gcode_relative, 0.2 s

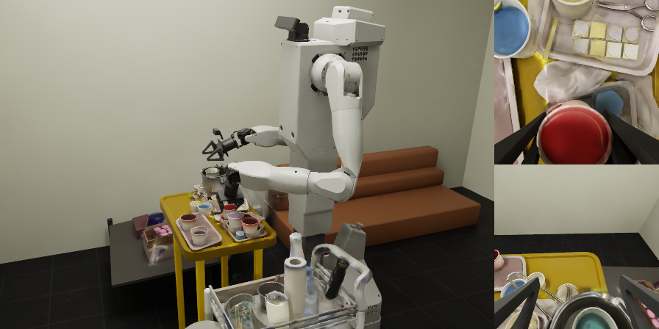R 441 -249 226, 93 0 -36, 0 -100 0, 89. L 421 33 67, 0 -35 -93, -100 0 0, 65. Camera 942 1774 937, -31 -89 -34, -94 33 0

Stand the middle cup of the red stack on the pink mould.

T1 G91 G1 X0.0 Y0.0 Z0.0 A0.0 B0.0 C0.0 S89.9
T2 G91 G1 X0.2 Y-0.5 Z0.4 A-0.2 B-0.2 C0.1 S62.6
